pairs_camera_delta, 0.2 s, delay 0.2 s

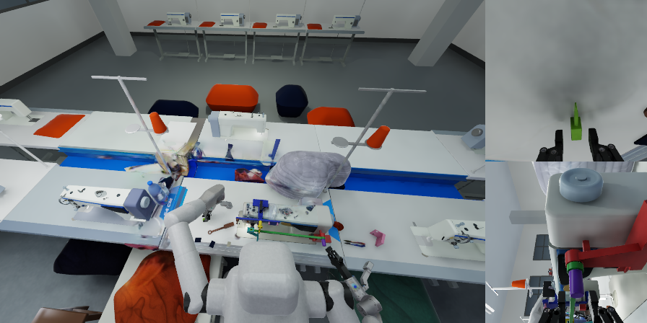R 453 465 953, -40 -71 58, 1 63 78, 26. L -255 377 1220, -40 69 60, 34 72 -60, 29. Camera 1210, -1 -64 -77

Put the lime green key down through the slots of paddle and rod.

R: position x=+0 y=+0 z=+0 rotation rx=+0.0 ry=+0.1 rz=+0.1 grip=-1 | L: position x=-5 y=+11 z=+9 rotation rx=-0.1 ry=+0.4 rz=-0.3 grip=-29
